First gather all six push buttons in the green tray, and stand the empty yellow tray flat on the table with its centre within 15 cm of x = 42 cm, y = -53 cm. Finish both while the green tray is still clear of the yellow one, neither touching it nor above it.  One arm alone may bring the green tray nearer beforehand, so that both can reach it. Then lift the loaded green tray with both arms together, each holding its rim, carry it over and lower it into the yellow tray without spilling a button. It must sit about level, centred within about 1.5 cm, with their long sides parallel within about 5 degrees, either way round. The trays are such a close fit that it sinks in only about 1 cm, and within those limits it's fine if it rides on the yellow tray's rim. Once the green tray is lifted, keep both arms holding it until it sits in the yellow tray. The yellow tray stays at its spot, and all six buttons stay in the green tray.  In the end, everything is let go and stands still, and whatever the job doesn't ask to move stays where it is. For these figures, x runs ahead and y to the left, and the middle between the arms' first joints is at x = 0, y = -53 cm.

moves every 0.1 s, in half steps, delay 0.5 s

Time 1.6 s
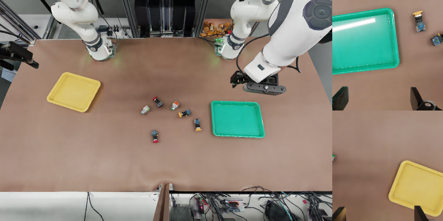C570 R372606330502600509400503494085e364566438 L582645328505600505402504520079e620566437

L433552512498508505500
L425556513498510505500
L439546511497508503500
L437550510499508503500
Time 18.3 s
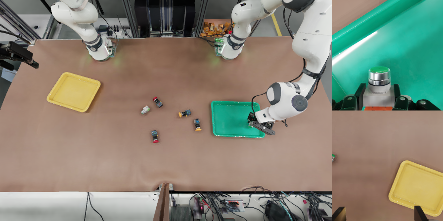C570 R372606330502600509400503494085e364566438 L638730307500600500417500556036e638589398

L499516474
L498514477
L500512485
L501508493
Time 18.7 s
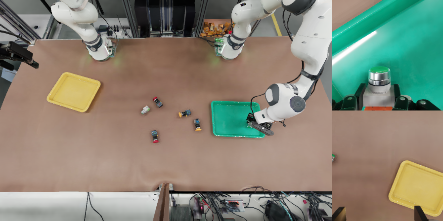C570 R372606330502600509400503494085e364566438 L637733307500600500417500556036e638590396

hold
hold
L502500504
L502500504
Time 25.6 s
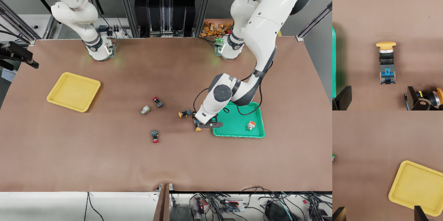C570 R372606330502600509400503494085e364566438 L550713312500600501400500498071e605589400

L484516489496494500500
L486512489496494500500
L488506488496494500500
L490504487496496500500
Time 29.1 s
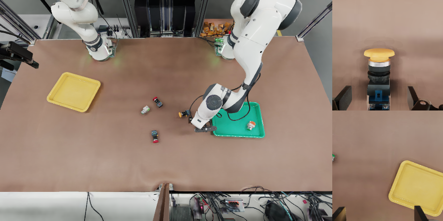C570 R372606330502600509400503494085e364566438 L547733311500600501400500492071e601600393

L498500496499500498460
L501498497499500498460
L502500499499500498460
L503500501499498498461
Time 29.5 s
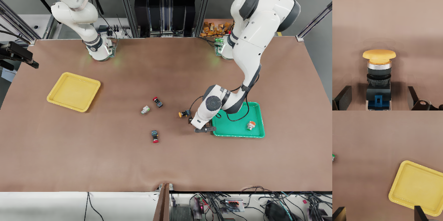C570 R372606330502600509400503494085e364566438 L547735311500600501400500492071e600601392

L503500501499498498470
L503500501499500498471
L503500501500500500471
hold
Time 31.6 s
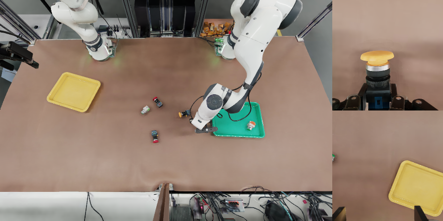C570 R372606330502600509400503494085e364566438 L548728308500600498400500491029e602598394

L561490554505506507490
L560488552503506507490
L570484550503508507490
L557482545503506507490
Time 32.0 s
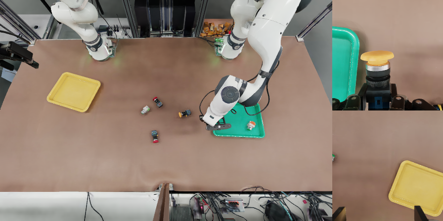C570 R372606330502600509400503494085e364566438 L562714309503600498400502493029e608587401

L563480544503506507490
L566480545501506508490
L576480547501506508490
L561482543501504506490
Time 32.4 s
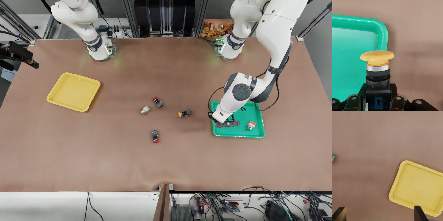C570 R372606330502600509400503494085e364566438 L574715313503600499400503495029e613583404

L565482543501504506490
L567482543501506506490
L577482545501506506490
L561482539501504506490
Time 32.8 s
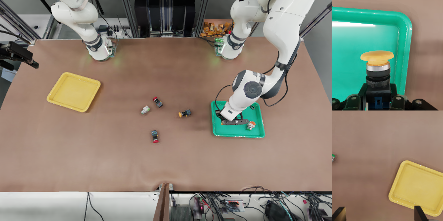C570 R372606330502600509400503494085e364566438 L586715316503600500400503497029e617580407

L565480539501504506490
L568480540501504506490
L576482543501506506490
L560482537500504504490
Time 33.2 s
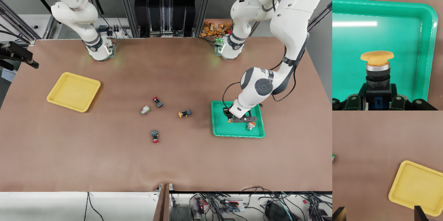C570 R372606330502600509400503494085e364566438 L597715319503600500400503499029e621578410

L563482538498504505490
L565482539498506505490
L575484541499506507490
L558484538499504507490
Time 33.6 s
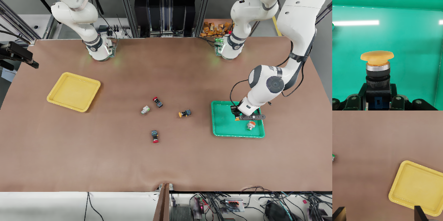C570 R372606330502600509400503494085e364566438 L609715322502600501400502501029e624576413

L559498535498504505490
L557514534498504505490
L559528535498506505490
L546546530501504506490
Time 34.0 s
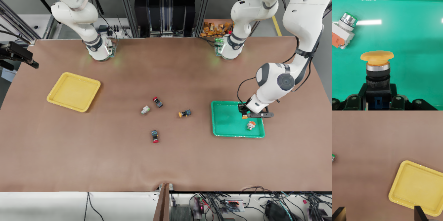C570 R372606330502600509400503494085e364566438 L620715325503600501400503502029e627574415

L527558521501502506490
L507564512501502506490
L496560506500502504490
L493552505
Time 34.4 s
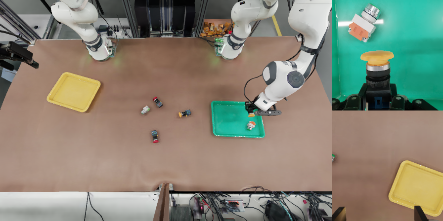C570 R372606330502600509400503494085e364566438 L631716328503600500400503504029e630573417

L496532502
L498522501
L497516499
L497514497
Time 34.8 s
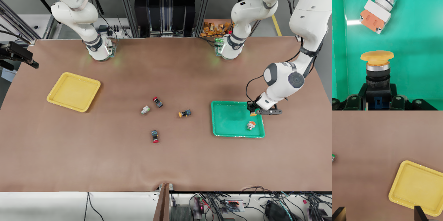C570 R372606330502600509400503494085e364566438 L637724331502600501400502504029e632575414

L497516497
L498518496
L498520496
L498518496
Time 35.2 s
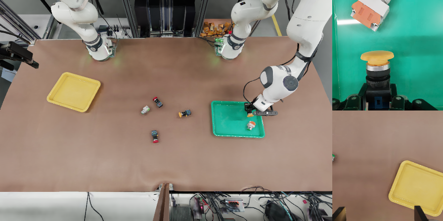C570 R372606330502600509400503494085e364566438 L637730332501600501400501504029e633578409

L498512496
L498506495
L499500494
L499498492
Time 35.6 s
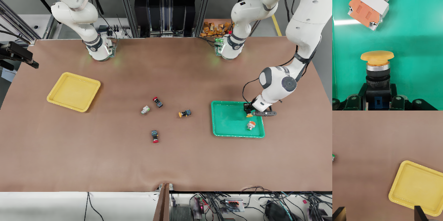C570 R372606330502600509400503494085e364566438 L637733332501600501400501504029e633579408

L499500494
L498500495
L498500496
L498500495
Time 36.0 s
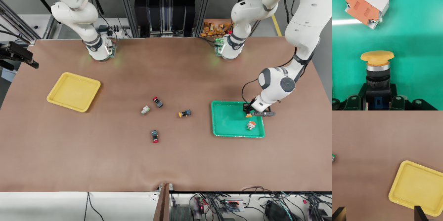C570 R372606330502600509400503494085e364566438 L637734332501600501400501504029e634580407

L498500496
L498500496
L498500496
L498500496
L498500496
L498500496
L498500496
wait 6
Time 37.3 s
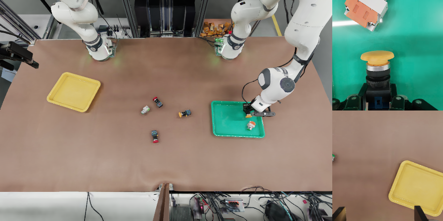C570 R372606330502600509400503494085e364566438 L637734332501600500400501505029e633580407

L498500501499500503518
L498500501501500502518
L500500500500500500518
L500500500500500500512
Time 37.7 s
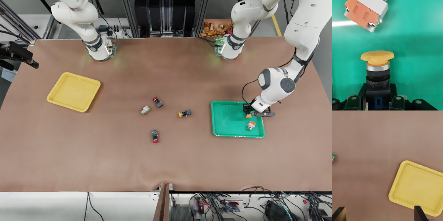C570 R372606330502600509400503494085e364566438 L637734332501600500400501505029e633580406

hold
hold
hold
hold
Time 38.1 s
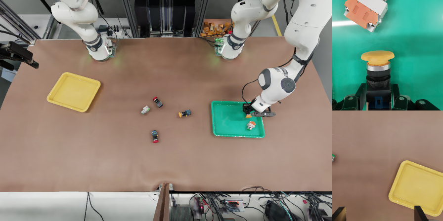C570 R372606330502600509400503494085e364566438 L637734332500600500400500505040e633580406

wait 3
L498480501
L498462501
L499430503500506500500
L498400505500512500500
L483368512503524501500
L469350514503532501500
L445374518503534501506
L423408519503534501506
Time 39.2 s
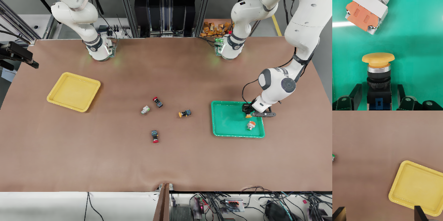C570 R372606330502600509400503494085e364566438 L637733331500600500400500505047e633580407

L411444522503532501505
L405474522503530501500
L403490523504530500500
L405492522504530498500
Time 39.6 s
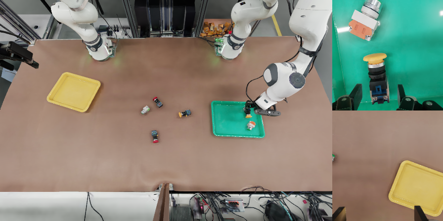C570 R372606330502600509400503494085e364566438 L634719329500600499402500517047e631574415

L436494519504520498500
L439494516504522498505
L438494512503524497505
L423494510503528497500
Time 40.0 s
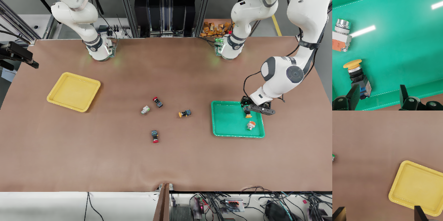C570 R372606330502600509400503494085e364566438 L621710328500600499406500534052e628571422

L440496509503522497500
L438496503503522497500
L436498500502524495500
L425498498504528494500
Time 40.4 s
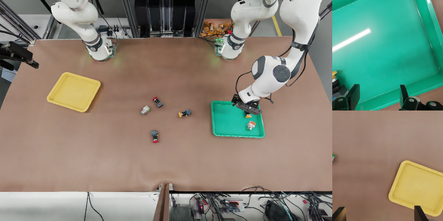C570 R372606330502600509400503494085e364566438 L608710330499600499411499545055e625571422

L444500496504524494500
L439500496504524494505
L438500494502526495505
L427500493502530495505
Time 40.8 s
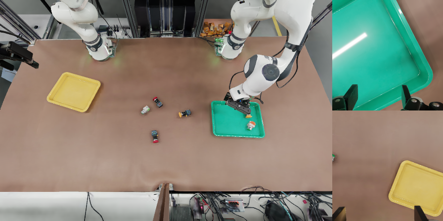C570 R372606330502600509400503494085e364566438 L596709331498600499416499554057e623571422

L446500496501524493500
L441500495501524493500
L436500493501526493500
L425498494501530493500
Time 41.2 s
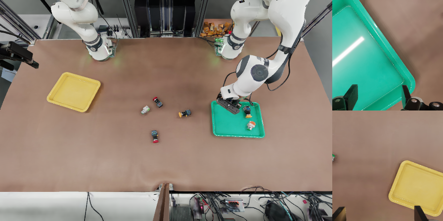C570 R372606330502600509400503494085e364566438 L585709331497600499423498563059e620572420

L442498493501522493500
L440500492501524493505
L437500491501526493505
L426500491501530493500
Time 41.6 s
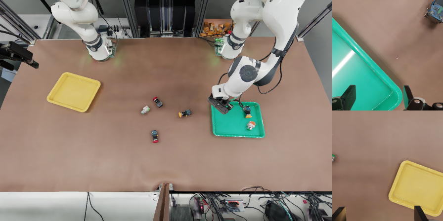C570 R372606330502600509400503494085e364566438 L574709331497600499431499572062e618574417

L444500492501522493500
L439500490499522494500
L436500489499526494500
L424498487499530494500
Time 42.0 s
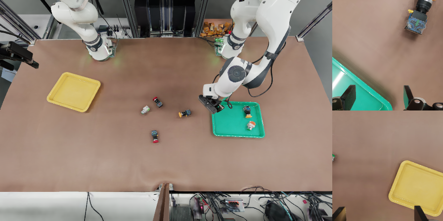C570 R372606330502600509400503494085e364566438 L562709331497600500440499580065e615576414

L443498490499522494500
L442508488499522494500
L447516488499520494500
L449520488499520494500
